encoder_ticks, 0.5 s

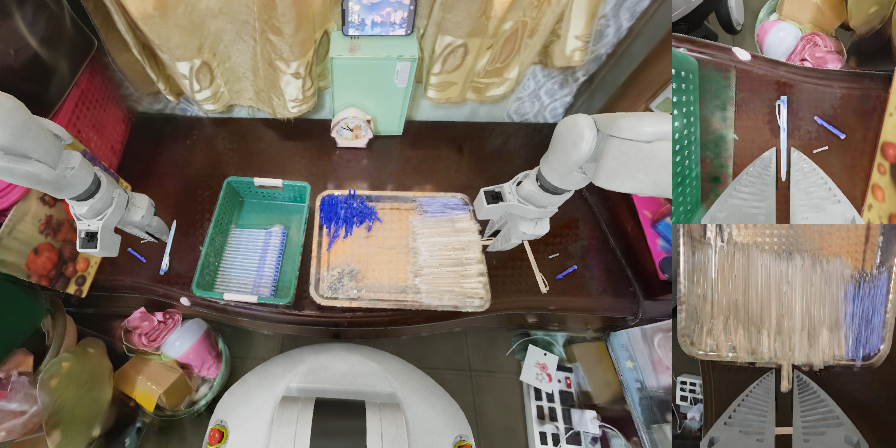R joints 49 -42 -135 -72 31 -14 55, 562 -323 41, 0 1 -100, 100 9 0, 20. L joints -57 44 150 -63 47 -50 -4, 538 436 46, 10 1 -99, -6 100 0, 15. Camera 241 -4 722, 46 5 -89, 6 -100 -2
2609,1570,514,1225,2398,1894,2675,20,1400,2554,3758,1329,2584,1479,2003,15

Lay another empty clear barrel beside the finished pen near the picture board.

2608,1570,515,1224,2398,1889,2673,7,1400,2554,3758,1329,2584,1479,2003,15
